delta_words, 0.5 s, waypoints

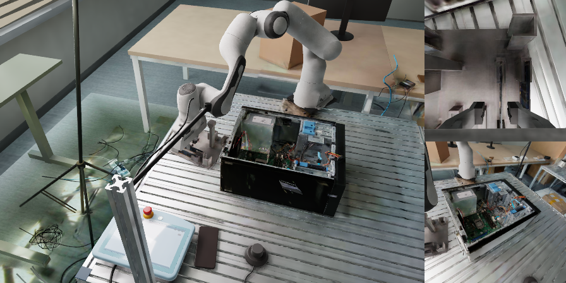R -90 944 1092, 2 100 0, -54 1 -84, 31. Camera 988, 0 65 76, 100 0 0

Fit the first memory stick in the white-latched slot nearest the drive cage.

R left 7 down 8 near 4 tipleft 1 open 3
